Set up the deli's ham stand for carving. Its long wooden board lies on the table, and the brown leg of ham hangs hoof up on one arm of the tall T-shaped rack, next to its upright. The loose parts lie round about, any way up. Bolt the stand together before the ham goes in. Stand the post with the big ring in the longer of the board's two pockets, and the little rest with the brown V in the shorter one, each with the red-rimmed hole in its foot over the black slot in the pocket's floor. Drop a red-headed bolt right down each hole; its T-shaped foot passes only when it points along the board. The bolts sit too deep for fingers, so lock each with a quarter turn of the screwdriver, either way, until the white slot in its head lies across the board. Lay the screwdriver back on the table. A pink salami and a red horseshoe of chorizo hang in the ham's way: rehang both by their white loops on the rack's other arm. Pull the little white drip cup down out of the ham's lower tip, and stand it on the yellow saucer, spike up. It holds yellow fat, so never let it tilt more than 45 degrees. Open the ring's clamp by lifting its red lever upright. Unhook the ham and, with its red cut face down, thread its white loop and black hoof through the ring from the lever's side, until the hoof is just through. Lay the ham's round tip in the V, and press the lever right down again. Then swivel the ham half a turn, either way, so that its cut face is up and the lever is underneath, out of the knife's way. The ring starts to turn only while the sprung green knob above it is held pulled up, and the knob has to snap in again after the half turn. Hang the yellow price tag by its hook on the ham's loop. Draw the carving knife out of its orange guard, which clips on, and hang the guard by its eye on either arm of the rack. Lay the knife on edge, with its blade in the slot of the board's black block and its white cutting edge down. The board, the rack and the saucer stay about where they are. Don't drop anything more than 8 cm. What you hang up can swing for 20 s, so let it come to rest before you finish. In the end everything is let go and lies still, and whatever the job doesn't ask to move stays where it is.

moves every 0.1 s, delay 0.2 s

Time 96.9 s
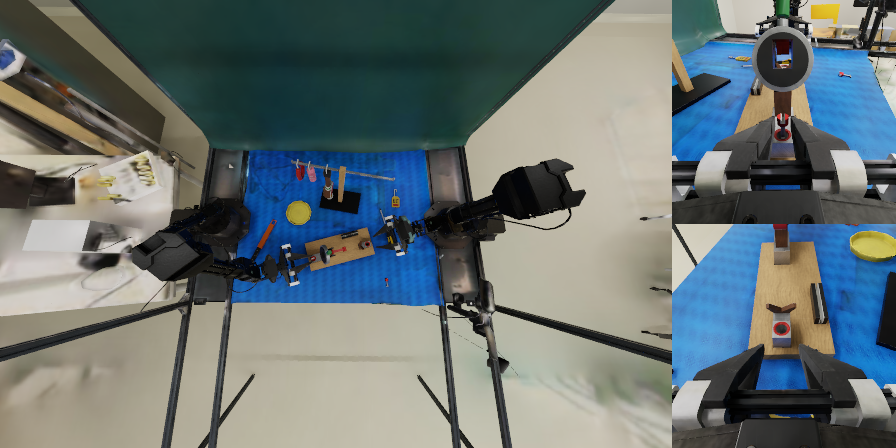C579 R540690268415548477473500596037 L479685252596511526526501403011

L499504500
L499507500
L499508500501500499490
L499508499
L499505499
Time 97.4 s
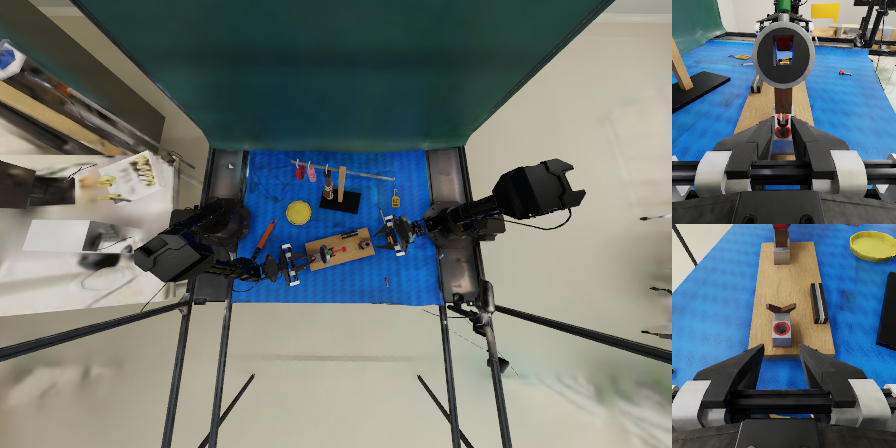C579 R540690268415548477473500596037 L479687252596511526526501403011

L500503499
L499501499500500500514
L499500499500500500508
L500499499500500499506
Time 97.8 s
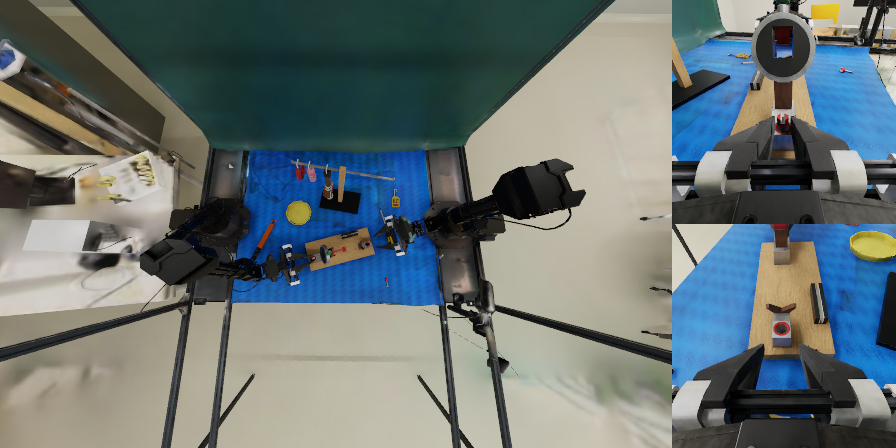C579 R540690268415548477473500596037 L479688252596511526526501403013

hold
hold
hold
L493499498
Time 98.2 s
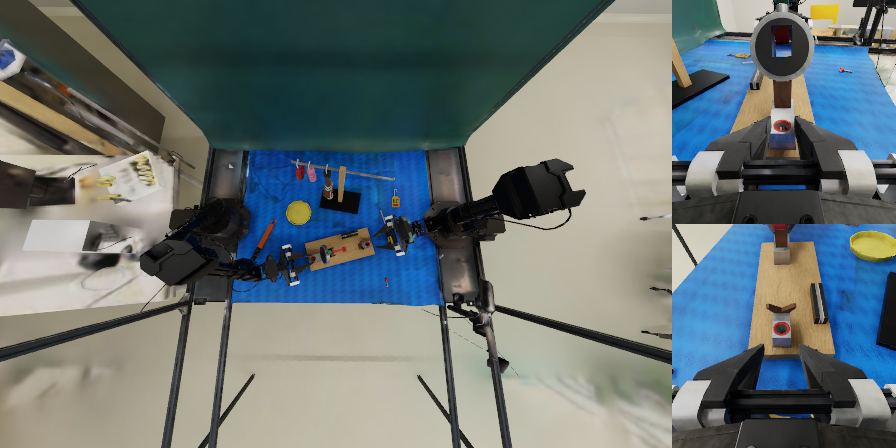C579 R540690268415548477473500596037 L479688252596510525525501403020

L486498496
L483498495
L485498497
L488498500
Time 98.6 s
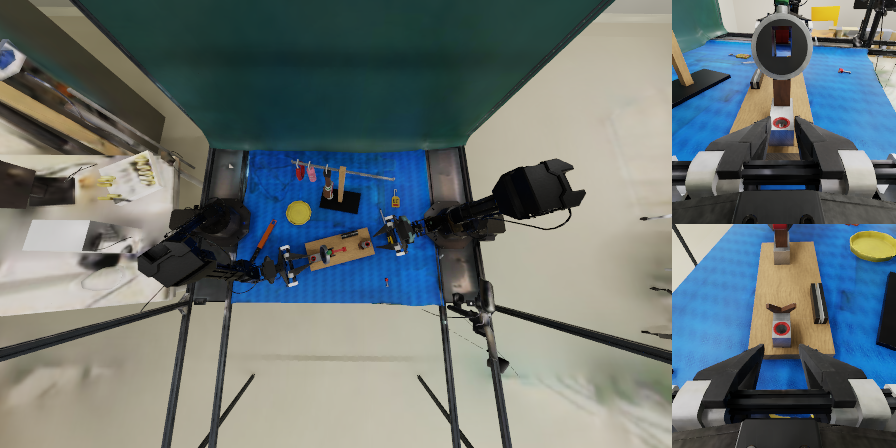C579 R540690268415548477473500596037 L476688250596510525525501403020

L490497501
L490497501
L490496500
L490496500
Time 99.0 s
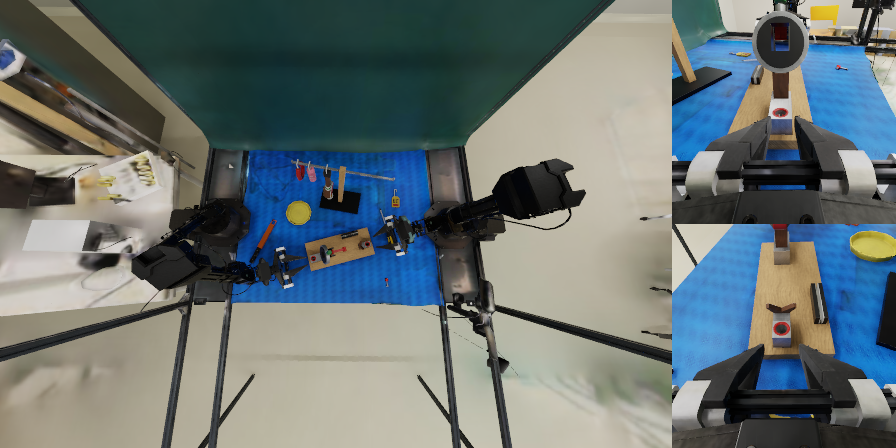C579 R540690268415548477473500596037 L473688249596510526526501403020

L492496500
L495497501
L497497503
L498497503
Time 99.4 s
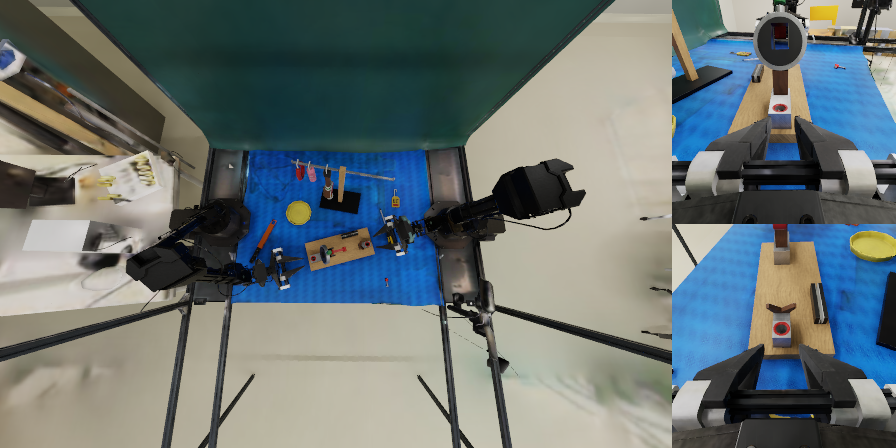C579 R540690268415548477473500596037 L470688248596510525525501403020

L498497503
L499497502
L499498501
hold
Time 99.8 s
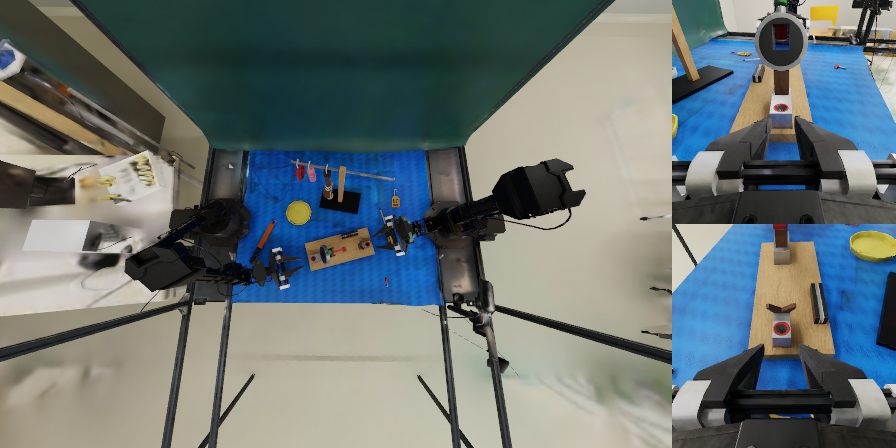C579 R540690268415548477473500596037 L470687249596510526526501403020

hold
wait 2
R506498502494506493495
R511495504488511487495
R510497501483515482500
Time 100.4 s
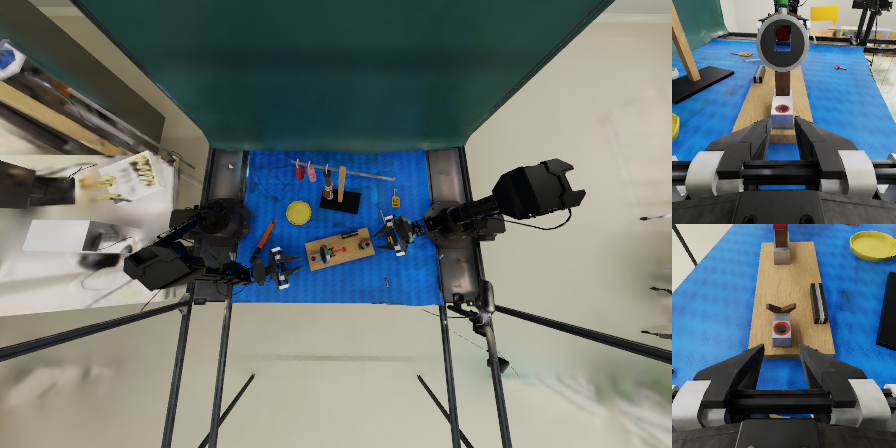C579 R540689269416549478476502597035 L470687249596510526526501403020

R507502497481517479500
R501503492480519478500
R497501489480519478500
R497500485481520478500
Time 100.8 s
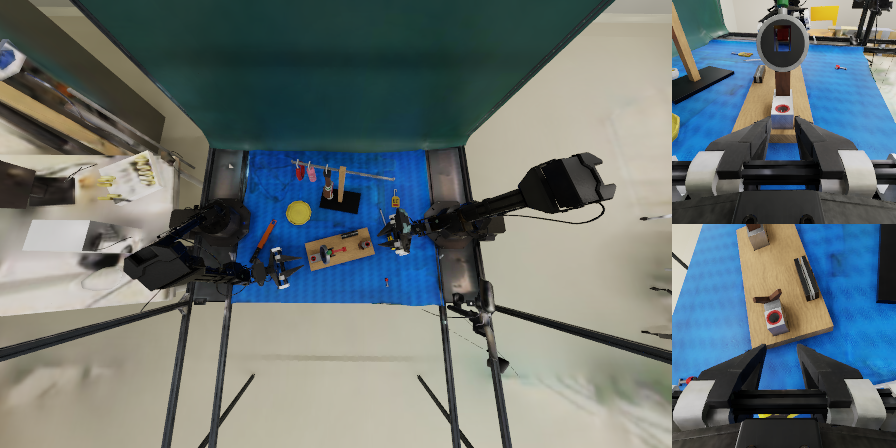C579 R544690269426565482502528596032 L470687249596510526526501403020

R496498483482520478500
R498498479483520477500
R500497478483521477500
R502496475484521477500
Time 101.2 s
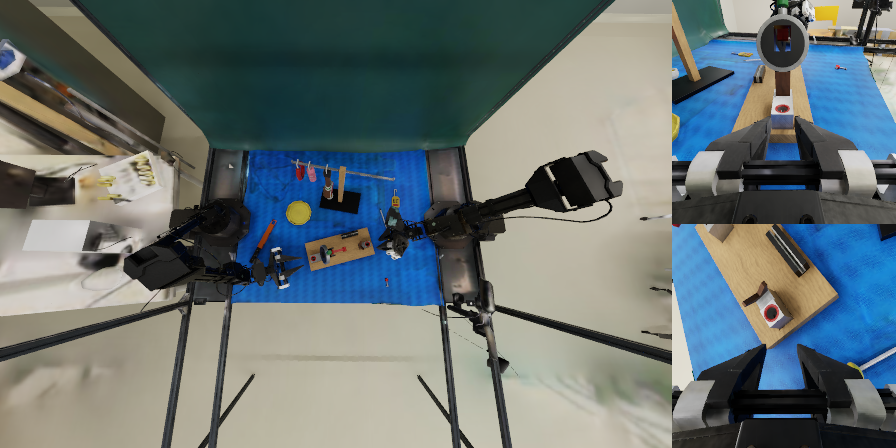C579 R544690264443580484538544582032 L470687249596510526526501403020

R504496472485522476500
R506496470487521475500
R508495469488521475500
R511495467490522475500
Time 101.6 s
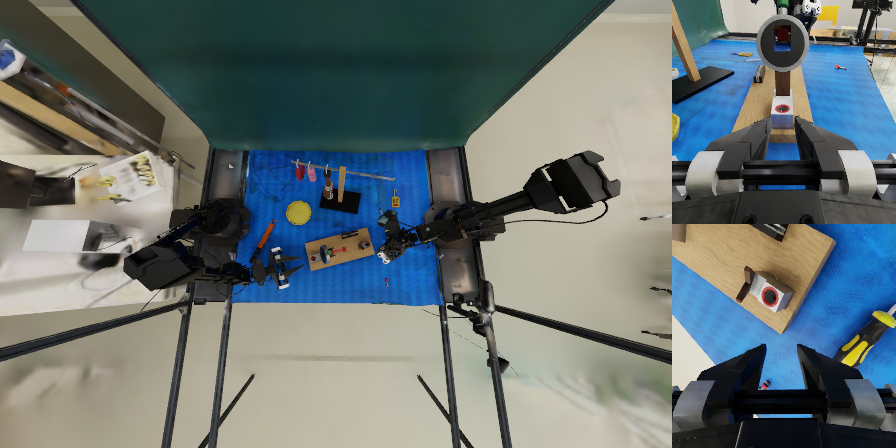C579 R546689256464591481572540556032 L470687249596510526526501403020

R512494465492522475500
R513496459493522474500
R514497455494522474500
R511500459495516481500
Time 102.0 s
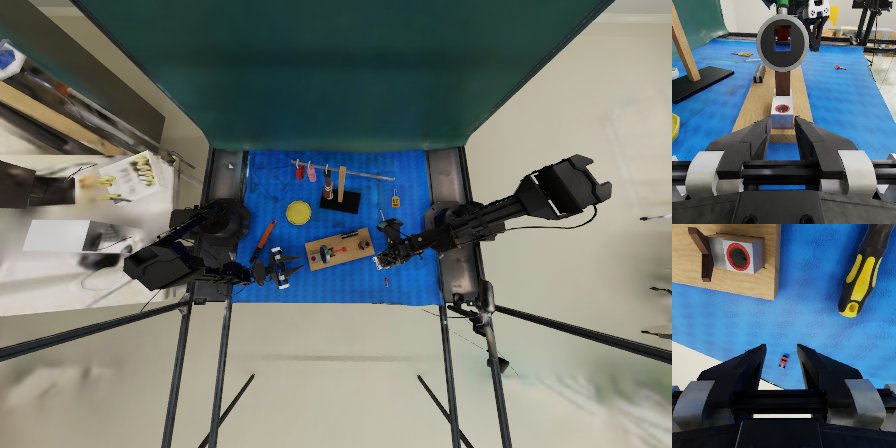C579 R550688245488597478595518527032 L470687249596510526526501403020

R507501465496509488500
R502500479497504494500
R500498489499501498500
R498497495
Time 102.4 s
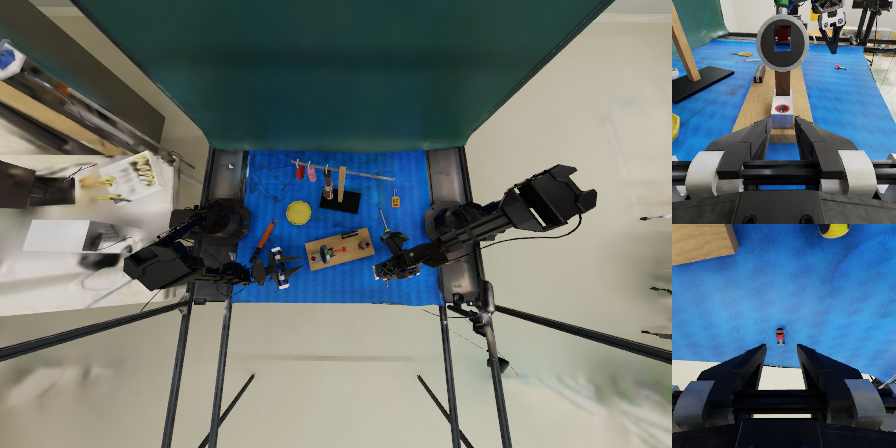C579 R553690234502597475599500511032 L470687249596510526526501403020

R499496495
R499497496
R499497495
R499497497
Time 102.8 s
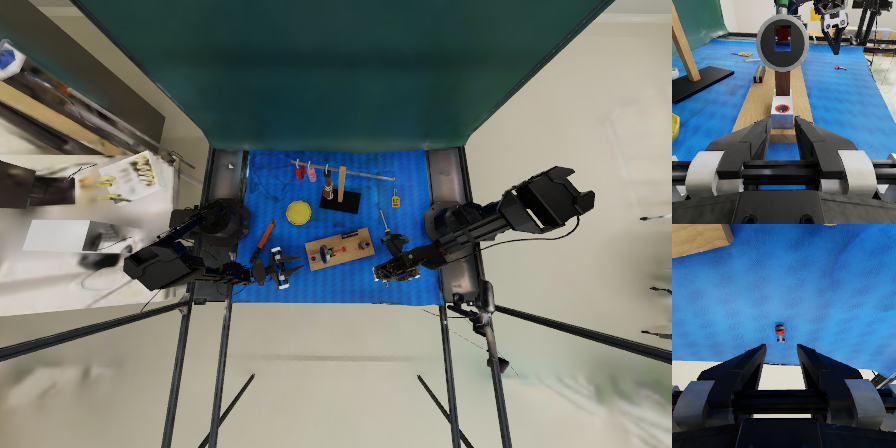C579 R553689233502597475600500510032 L470687249596510526526501403020

R499498498
hold
hold
hold
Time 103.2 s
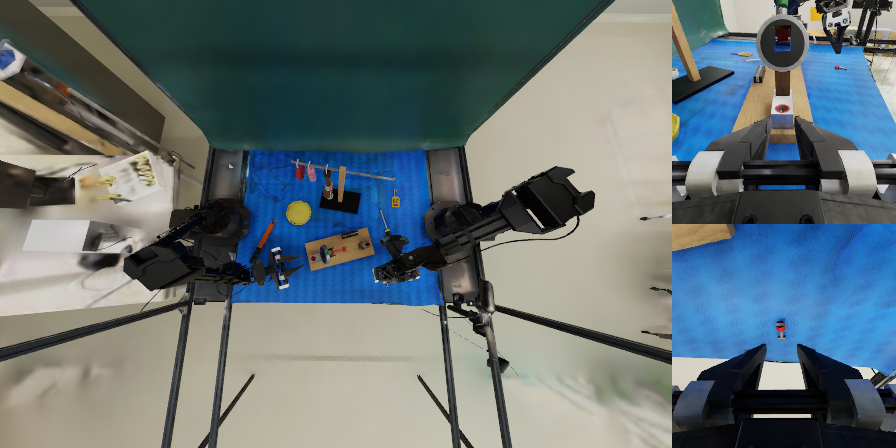C579 R553689233502597475599500510032 L470687249596510526526501403020

R500509498499499499500
R499516496498498499500
R499516497
R499514498499499500494
R501514499499499500494
R501513499
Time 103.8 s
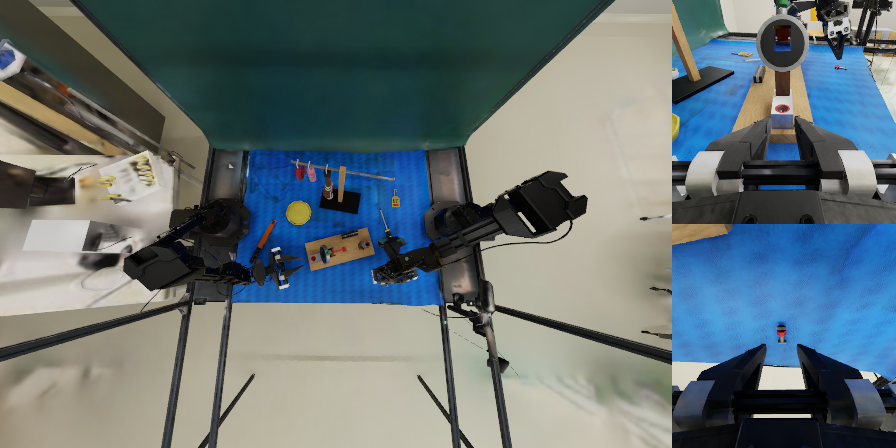C579 R553694231504596473599500512030 L470687249596510526526501403020

R503512499
R504511500
R505510500
R506510501
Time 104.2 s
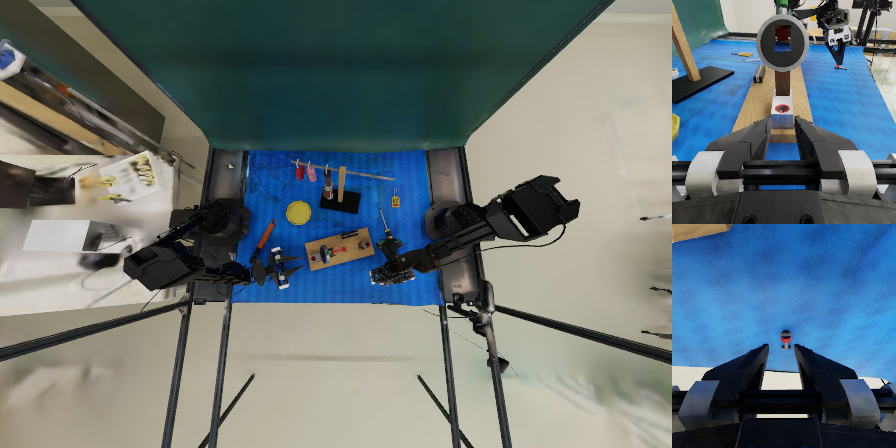C579 R552697230503596472599501512027 L470687249596510526526501403020

R505510501
R505508502
R505505503
R506504503
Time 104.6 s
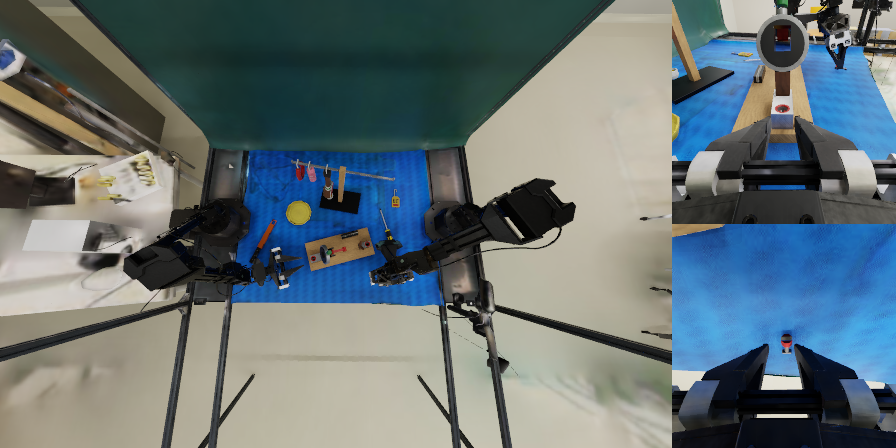C579 R552699229503596472599501512027 L470687249596510526526501403020

R505503503
R505503503
R505503503
R505503502
R502501502
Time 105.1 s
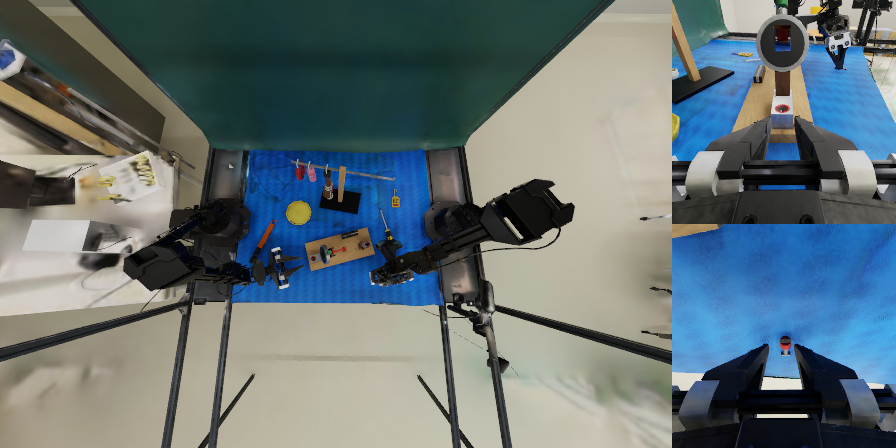C579 R552699229503596472599500513027 L470687249596510526526501403020

R501500501500500500473
R501500500500500500473
R500500500500500500486
R500500500500500500489
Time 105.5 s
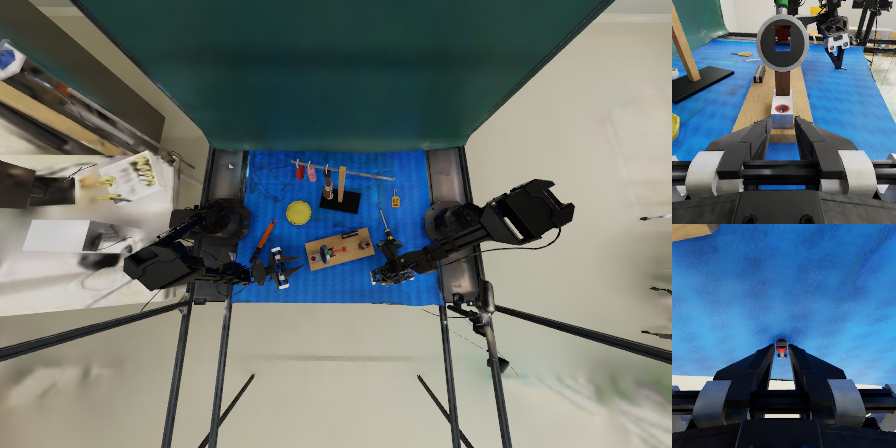C579 R553700230504596472599500513012 L470687249596510526526501403020

R500500500500500500489
R500500500500500500489
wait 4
R500488500
R500476501501499501490
R499458504508496503490
R496446507514492506490
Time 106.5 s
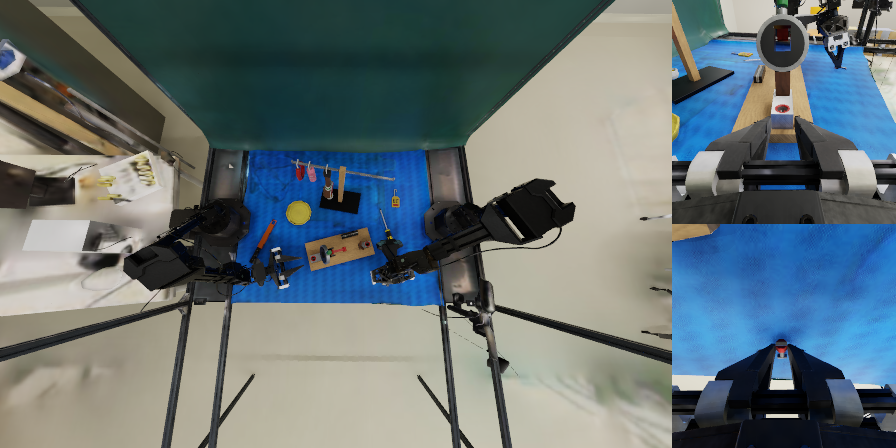C579 R554698231505596473599499513012 L470687249596510526526501403020

R489451516524490508490
R485460525531491510490
R479473534535495510490
R475479538536498511490
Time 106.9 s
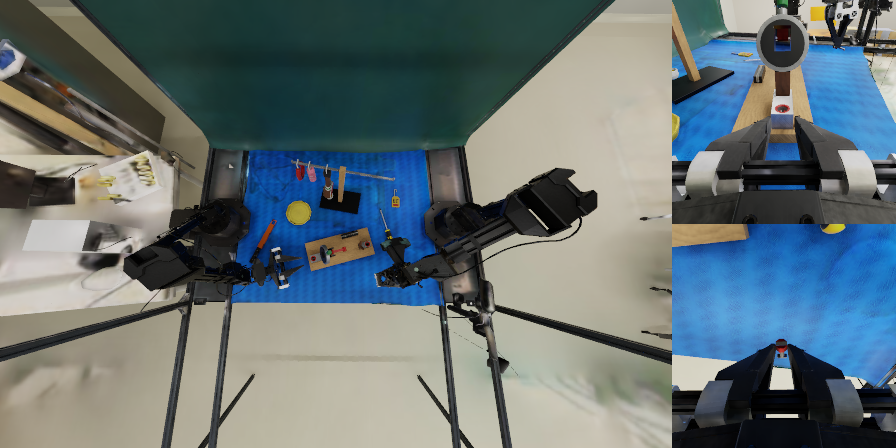C579 R553684236501600499597500522012 L470687249596510526526501403020

R472487539537500511490
R471491538537500511490
R471494536537500511490
R471495534537500511490
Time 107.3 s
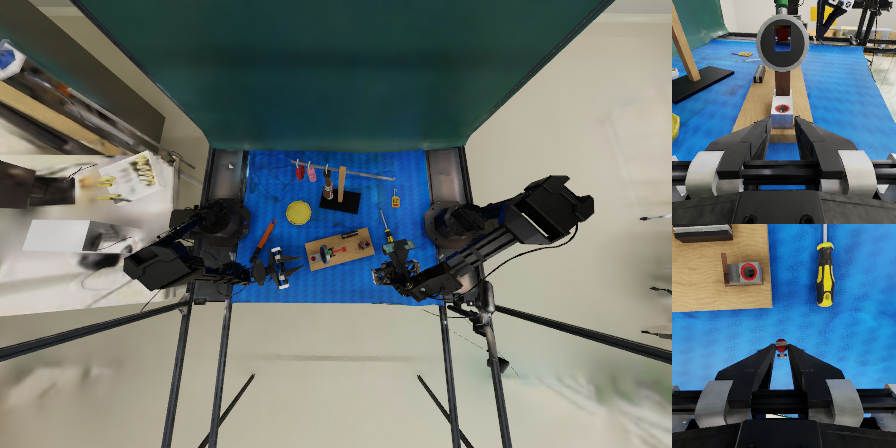C579 R546680250489590542597500524012 L470687249596510526526501403020

R472497530538499510490
R472498528538499510490
R477499519530498509490
R481499513523497508490
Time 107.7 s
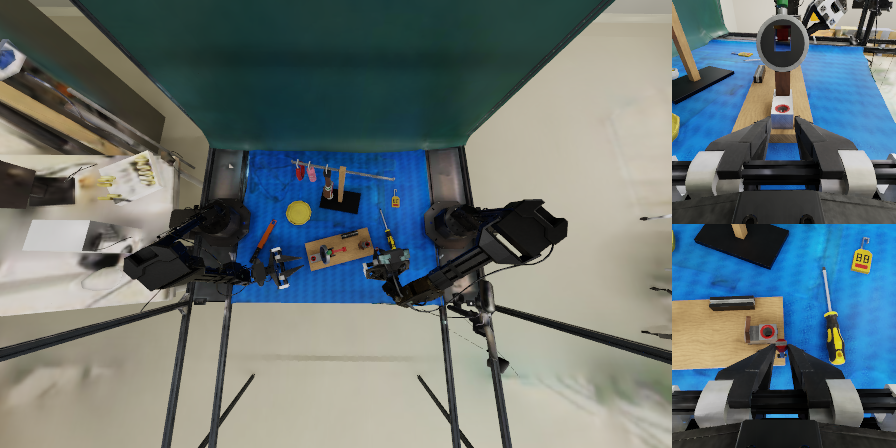C579 R538682263481560577597499524012 L470687249596510526526501403020

R488497505513498506490
R492496501506499504490
R494494498502500503490
R495494498501500503490
